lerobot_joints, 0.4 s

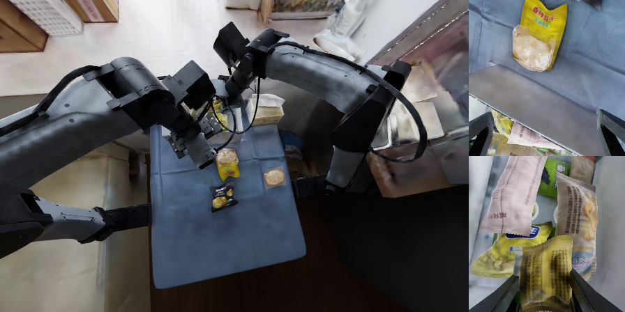R joints 40 128 114 -56 -18 -58, 360 -28 121, 6 45 -89, 97 17 15, 43. L joints -56 113 104 -73 11 101, 207 46 159, -7 -22 -97, -40 90 -18, 97. Camera 67 -6 569, 20 -9 -98, -16 -99 6
{"right_j1.pos": 40.3, "right_j2.pos": 127.6, "right_j3.pos": 113.7, "right_j4.pos": -55.6, "right_j5.pos": -17.7, "right_j6.pos": -58.2, "right_grip.pos": 43, "left_j1.pos": -55.5, "left_j2.pos": 113.2, "left_j3.pos": 104.2, "left_j4.pos": -72.7, "left_j5.pos": 10.6, "left_j6.pos": 100.8, "left_grip.pos": 99}

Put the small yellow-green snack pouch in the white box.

{"right_j1.pos": 39.5, "right_j2.pos": 129.1, "right_j3.pos": 112.9, "right_j4.pos": -55.1, "right_j5.pos": -21.1, "right_j6.pos": -59.4, "right_grip.pos": 63, "left_j1.pos": -64.1, "left_j2.pos": 128.3, "left_j3.pos": 122.9, "left_j4.pos": -82.3, "left_j5.pos": 1.4, "left_j6.pos": 106.9, "left_grip.pos": 100}
